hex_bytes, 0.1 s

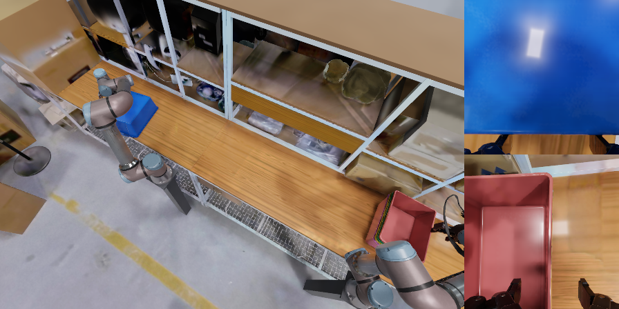R 1064 1213 197, -4 100 8, 82 8 -56, 68. L -880 1360 1198, 0 100 0, -37 0 -93, 88. Camera 1479, 0 88 48, 100 0 0

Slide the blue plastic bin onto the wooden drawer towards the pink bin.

800800800800800800364850800801800800800000
